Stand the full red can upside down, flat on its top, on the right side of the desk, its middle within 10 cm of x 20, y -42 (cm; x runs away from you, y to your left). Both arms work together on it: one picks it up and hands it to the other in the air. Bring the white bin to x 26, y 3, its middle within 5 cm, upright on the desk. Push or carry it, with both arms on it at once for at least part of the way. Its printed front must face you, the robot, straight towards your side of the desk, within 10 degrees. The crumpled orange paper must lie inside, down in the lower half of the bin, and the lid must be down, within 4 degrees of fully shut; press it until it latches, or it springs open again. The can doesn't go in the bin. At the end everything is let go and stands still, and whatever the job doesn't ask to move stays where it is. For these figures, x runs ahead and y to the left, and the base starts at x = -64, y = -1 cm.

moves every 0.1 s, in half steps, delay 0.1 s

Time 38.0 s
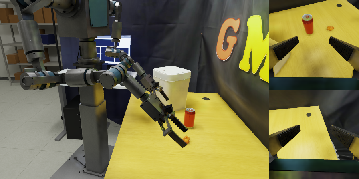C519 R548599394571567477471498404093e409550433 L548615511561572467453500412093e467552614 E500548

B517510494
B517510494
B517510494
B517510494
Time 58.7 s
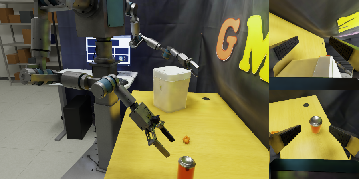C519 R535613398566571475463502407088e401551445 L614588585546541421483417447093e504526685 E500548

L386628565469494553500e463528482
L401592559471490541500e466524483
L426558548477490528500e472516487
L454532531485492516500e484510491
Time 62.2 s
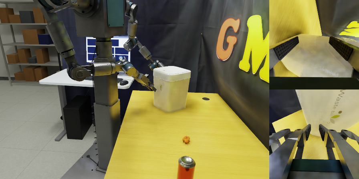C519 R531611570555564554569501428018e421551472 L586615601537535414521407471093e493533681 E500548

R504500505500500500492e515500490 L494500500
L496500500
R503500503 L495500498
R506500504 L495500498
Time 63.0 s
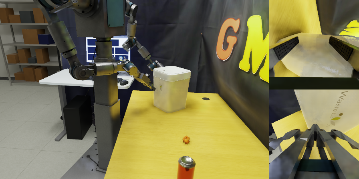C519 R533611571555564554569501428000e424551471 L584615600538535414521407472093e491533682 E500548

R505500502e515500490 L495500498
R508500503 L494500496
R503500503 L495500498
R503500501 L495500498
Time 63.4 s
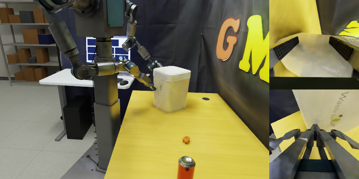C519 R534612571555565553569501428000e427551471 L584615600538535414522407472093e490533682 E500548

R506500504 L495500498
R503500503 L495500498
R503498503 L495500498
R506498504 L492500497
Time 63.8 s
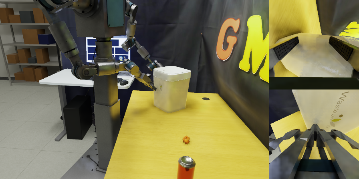C519 R535612572555565553569501428000e427551471 L584615600540535415522407472093e489533682 E500548

R506500504 L494500496
R506498504 L492500495
R500500500 L500500500500500500500
R500500500 L500500500
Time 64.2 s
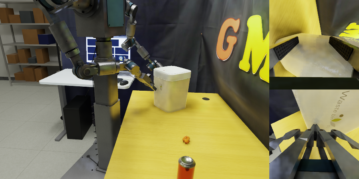C519 R535612573554565554570501428000e428550471 L585615601541535416523407472093e489533682 E500548

L495500498
L495500498
R502498493 L499500485500504500500
R503498486500504500500 L501500474500506500500
R502500484 L501498468500508500500
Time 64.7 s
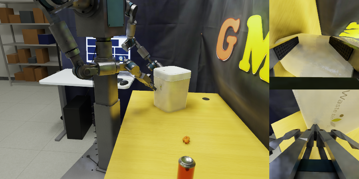C519 R535612572554565553569501428000e428551471 L585615599540535415522407472093e490533682 E500548

R503500484498504501500 L503498469501508497500
R504498481 L501500470501508497500
R503496486500502500500 L501500474500508500500
R503498486500504500500 L501500474500508500500
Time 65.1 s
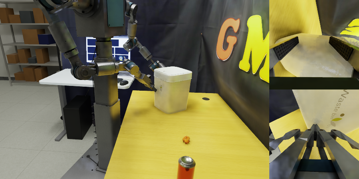C519 R535613568555566551567501426000e426551470 L586615594536535414521407471093e494534680 E500548

R503498484500504500500 L502498471501508497500
R503498484498504501500e503502486 L503500469501506497500
R504498483498504501500e505502485 L503500469499506498500
R504498481500504500500 L502500471500508500500
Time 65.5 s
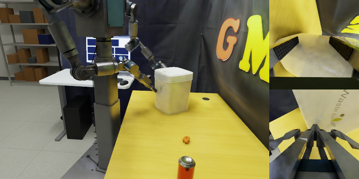C519 R535613565556567549565501424000e426551469 L587615588533535412520407470093e498534678 E500548

R503500486 L502498478500506500500
R504498488500504500500 L502498476499506498500
R504498483 L502500471499506498500
R504498483498504501500 L503498469502508499500
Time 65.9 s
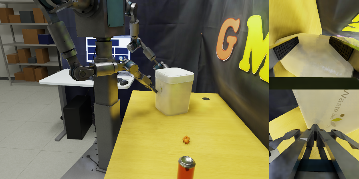C519 R536613561557567548563502422000e425552468 L589615583529535411519407469093e502535676 E500548

R504498483 L501498470502508499500
R503498484500504500500e502502489 L502500471499508498500
R503498486 L502500476
R503498486498502501500 L502498476499506498500
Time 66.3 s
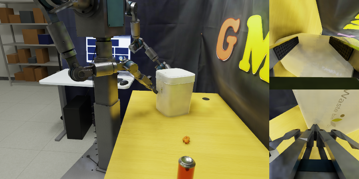C519 R536613558558568546561502421000e424552466 L590615577526535410518407469093e507535673 E500548

R504498483498504501500 L500500472500506500500
R504498483500504500500 L504498471502506499500
R504498483500504500500 L504500471502508499500
R504498483500504500500 L503500469499508498500
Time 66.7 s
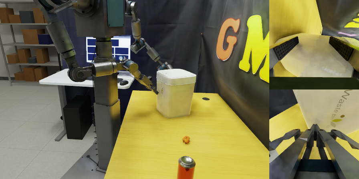C519 R537613555558569544559501419000e424552465 L591615572522536409517407467093e511536671 E500548

R504498488500504500500 L502498476499506498500
R504498488498504501500 L502498476499506498500
R504498483e505500492 L502500471500506500500
R504498483500504500500e504502488 L501498468499508498500
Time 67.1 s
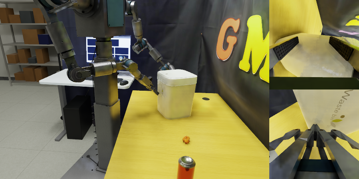C519 R537613551559569542557501418000e423552465 L592615567519535408515407467093e515536667 E500548

R506496483500506500500 L501498470499508498500
R504498483 L503498469500506500500
R504498488500502500500 L502498476500506500500
R503498486500504500500 L500498477
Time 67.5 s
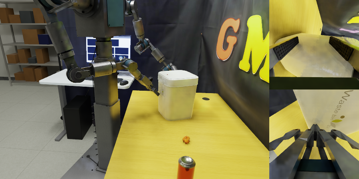C519 R538613548560570540554501416000e423552463 L593615561515535408514407467093e520536662 E500548

R504498483498504501500 L502500471499506498500
R506498483498504501500 L501500470499508498500
R507498485 L502498471500508500500
R504498483500504500500 L503498469500508500500
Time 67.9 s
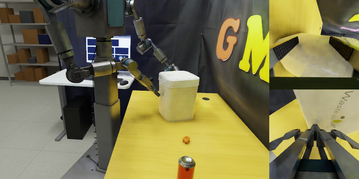C519 R538613545560571537552501415000e422553463 L594616556512535407513407466093e525535657 E500548

R505498485 L501498474
R506498487500504500500 L501498474499506498500
R505498485501504502500 L500500472500506500500
R504498483499504503500 L501498470500506500500
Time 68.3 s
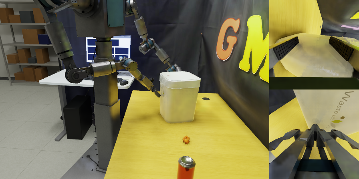C519 R539613541561571536550501413000e422553462 L595616551508535407512407466093e530534652 E500548

R506496483 L501498470500506500500
R506496483499504498500 L501498470500508500500
R505498485 L499498475500506500500
R506498487500504500500 L501498474499506498500
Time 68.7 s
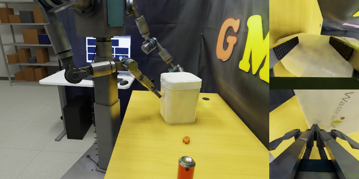C519 R539613538561572533547501412000e421553462 L596616545505536407510407465093e535532644 E500548

R507498485 L500500472500506500500
R506498483500504500500e505500492 L502496465499508498500
R506498483500506500500 L501498468500508500500
R506498483 L502492465497508499500
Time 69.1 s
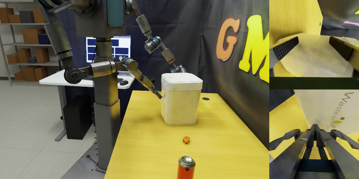C519 R540613535561572532545501411000e421553461 L597616540501536407509407465093e541529635 E500548

R505498485498502501500 L500494472497506499500
R507500485498504501500 L499502475500506500500
R507498485 L499500470500506500500e516506479
R506498483500504500500 L501502470500506500500
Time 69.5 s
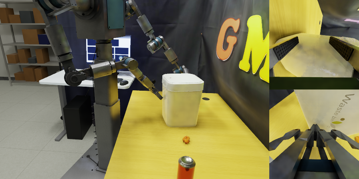C519 R541613531562573529542501409000e422556461 L598615534498536407507407464093e546528627 E500548

R506498483 L499500470498508501500
R508500482500504500500 L499502470498508501500
R508500486 L500502477
R508500486500504500500 L499500475500506500500
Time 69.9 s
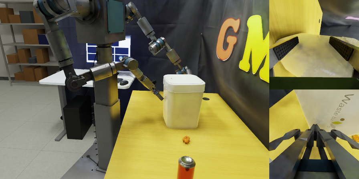C519 R542613528562574528540501408000e422562461 L599616528494535407506407465093e549531623 E500548

R506498483500504500500 L497500471500508500500
R506500483500504500500 L499502470500506500500
R507498485500504500500 L499500475500506500500
R507498485498504501500e510520503 L500500477498506501500e509508484
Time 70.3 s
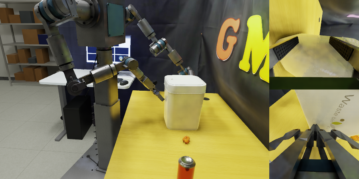C519 R543613525562574526538501407000e423566461 L600615523491535407504407464093e551532620 E500548

R508500486 L500502478500506500500
R507498491 L497502482
R505498492500502500500 L496500484500506500500e505516496
R505500490e508524503 L496502484e505516496
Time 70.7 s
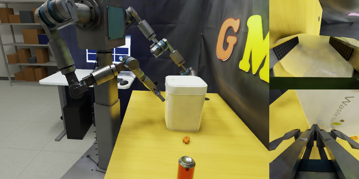C519 R543613522562575525536501407000e425570461 L600615519489536407503407464093e553533617 E500548

R507500491500504500500 L499502485
R505498492 L497500486498504501500
R505498492e513530499 L497502486e507520495
R506500493 L498504488
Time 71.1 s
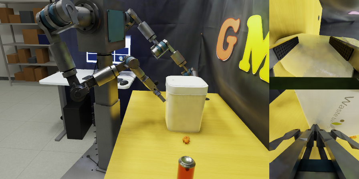C519 R544613520561575523534501406000e426573462 L601615516487535407503407464093e554535615 E500549

R504498494 L496500489500504500500
R504498494 L495500491
R504498494500502500500 L497502493
R504498494e509516501 L497502493498504501500e504510494
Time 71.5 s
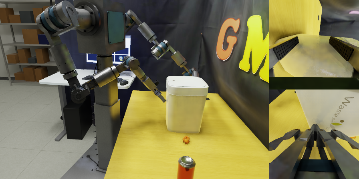C519 R544613519561575523534501406000e427575461 L601615514486535407502407464093e554535614 E500549

R505500496 L496502491
R503498497 L495500493500504500500
R505498496499502498500 L495500493
R504500494 L497502493
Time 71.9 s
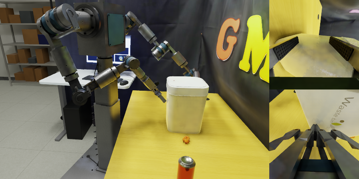C519 R544613518561576523533501406000e429578461 L601615513485535408502407464093e555537613 E500549

R504498494 L495502491500504500500
R504498494 L495500491
R503500497500502500500 L497502493
R503498497 L495502493
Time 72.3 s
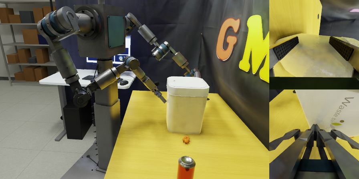C519 R545613517562575522532501405000e430580462 L602615511484535408502407464093e556538612 E500549

R503498497e516514492 L496500495
R504498499e515514490 L497500497
R506498498 L496504500e502502484
L496502500e503498480
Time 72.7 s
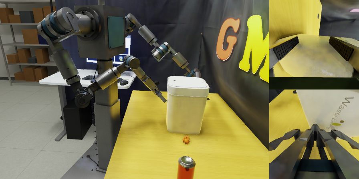C519 R545612518562575522532501405000e431580461 L602615510484535408502407464093e556539614 E500549

L492498497
L494502500
L496502500
L496500500
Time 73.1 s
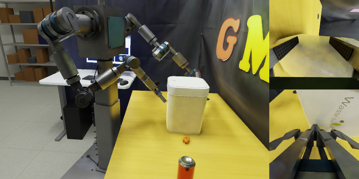C519 R545612518562575522532501405000e431580461 L602615510484535408502407464093e556538612 E500549

L494502500
L494502500
L496500500
R488480502 L494502500
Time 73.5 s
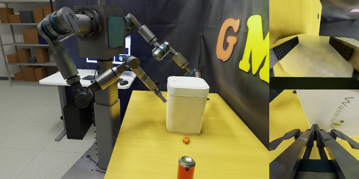C519 R545612518562576522532501405000e432580461 L602615510484535408502407464093e556538612 E500549

R474462504 L494502500
R473442495500488500500 L496502500
R477424491502476499500
R490420485502470499500
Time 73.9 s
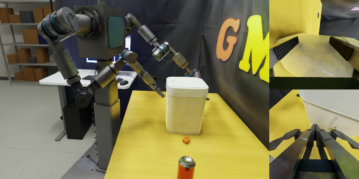C519 R541602517561575526538501407000e434580460 L600615510483535408502407464093e556538612 E500549

R497420482500466500500
R501420480500464500500
R501420480500462500500
R501418480500462500500
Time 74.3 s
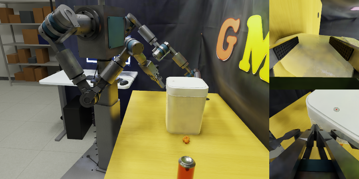C519 R540584513553574541561501421000e448575452 L600615510483535408501407464093e556538612 E500549

R501418480501464497500
R501436485502472499500
R500452489500480500500
R502474495499490498500
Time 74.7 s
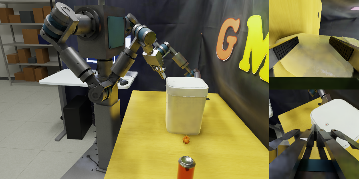C519 R540569510542574553578501437000e462567445 L600615510483535408501407464093e556538612 E500549

R501494497
hold
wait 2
L506494500e501500504
L521472498497498497500e506498515
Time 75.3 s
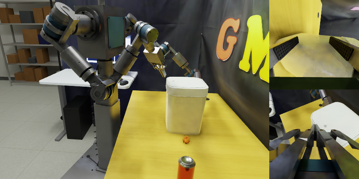C519 R540567509541574554580500439000e465565444 L600615510482535408501407464093e556538613 E500549

L537442497491498493500e509496529
L548416497486496490500e511492541
L548392497483498489500e514490553
L543374501483498489500e513486557
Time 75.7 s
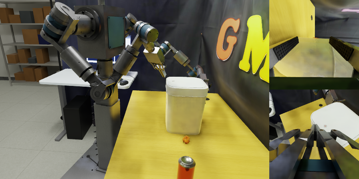C519 R540567509541574554580500439000e465565444 L606601508484528405496404472093e558537619 E500549

L532358500481500490500e511484569
L515356507479502491500e511478567
L497354508481504495500e509476567
L481362512481506496500e506476566
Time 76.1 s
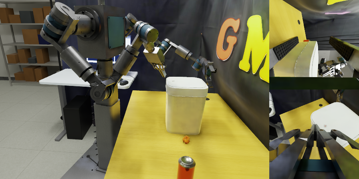C519 R540567509541574554580500439000e465565444 L611571508485515402489402486093e560533632 E500549

L469372514484506498500e503474563
L463390514487506501500e501476558
L463414514489506500500e499480543
L468438512492506501500e500484532
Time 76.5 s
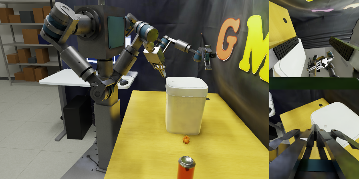C519 R540567509541574554580500439000e465565444 L604544510480504402487401498093e561528644 E500549

L481466507e499492515
L494486502e498498507
hold
hold
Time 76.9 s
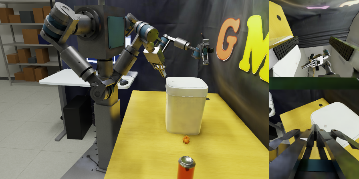C519 R540567509541574554580500439000e465565444 L601537511478501403488401501093e561526648 E500549

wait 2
R518502497e508494499
R557508491e521484494
R583512483501498502500e531474492
R568510482e528478494
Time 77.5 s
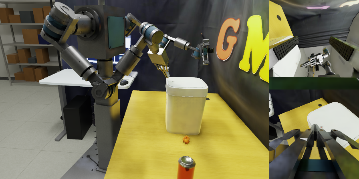C519 R548569507540574554580501440000e467564443 L601537511478501402488401501093e561526648 E500549

R529504493e511490496
R506500500
hold
hold
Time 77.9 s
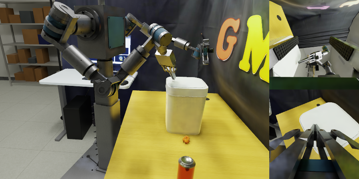C519 R554570506540574554580501440000e470561443 L601537511478501402488401501093e561526648 E500549

hold
R500504500
R500506500
R500508500
R500508500
R500506500
R500506500
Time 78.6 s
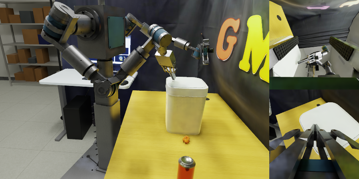C519 R554570506540574555580501440000e470562443 L601537511478501402488401501093e561526648 E500549

R500506500
R500508500
R499508498
R499508498
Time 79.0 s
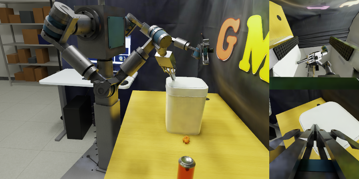C519 R554572506540574555580501441000e469562443 L601537511478501402488401501093e561526648 E500549

R500506500
R500506500
R502506499
R500508500
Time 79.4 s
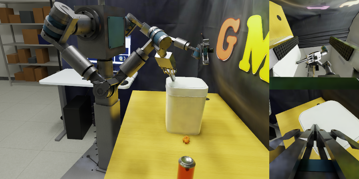C519 R554573506540574555580501441000e468563443 L601537511478501402488401501093e561526648 E500549

R500508500
R500508500
R500500500
R500500500
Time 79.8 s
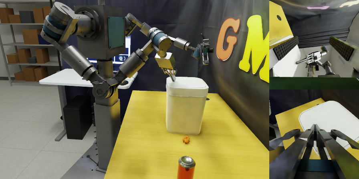C519 R554573507540573555580501441000e468563443 L601537511478501402488401501093e561526648 E500549

hold
R499500498
R499498498
hold
hold
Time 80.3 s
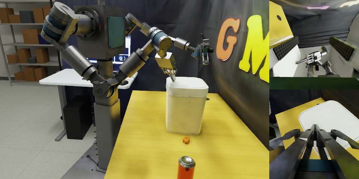C519 R554573507540573555581501441000e468563443 L601537511478501402488401501093e561526648 E500549

hold
R496494500500500500540
R494484500500500500540
R479470491500502500540
R467460481500502500540
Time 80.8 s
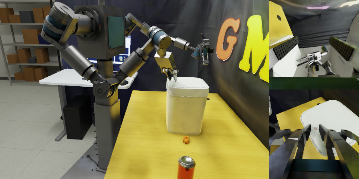C519 R552571506539574555580502440034e468562442 L601537511478501402488401501093e561526648 E500549

R455456466500500500533
R447454456500500500520
R446456454500500500506
R446456454
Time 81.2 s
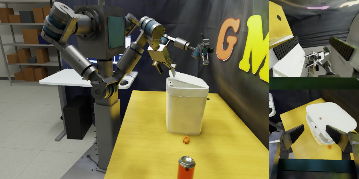C519 R543562499540574555580502440072e469561439 L601537511478501402488401501093e560526648 E500549

R456464463
R468474473
R485488489
R497496497
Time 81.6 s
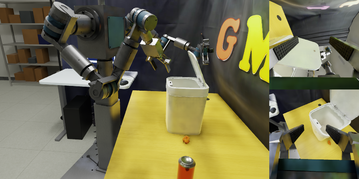C519 R535555492540574555580502440072e470559435 L601537511478501402488401501093e560526648 E500549

hold
hold
hold
R506500498e498502501
R528496489503504497500e500502506
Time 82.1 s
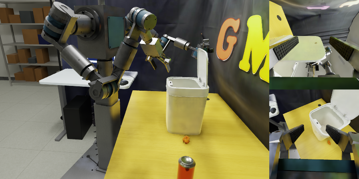C519 R535555492540574555580501440072e471559435 L601537511478501402488401501093e560526648 E500549

R553494477504508494500e501504513
R575498461506510493500e501504519
R593506445505512492500e500504523
R600522432506516493500e502504527
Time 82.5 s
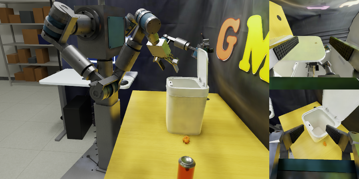C519 R547554485546570554577499436072e471559438 L601537511478501402488401501093e560526648 E500549

R598544420503516497500e501504532
R592572409498516501500e503502535
R577600411495512504500e501502536
R559626418492508507500e501502536
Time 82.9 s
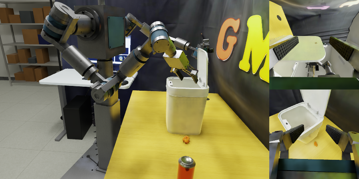C519 R568566467553569549569497428072e471559444 L601537511478501402488401501093e561526648 E500549

R535646429489504511500e499502537
R510660447489496515500e500500534
R489666470487490518500e499500532
R472658489489486517500e499500530
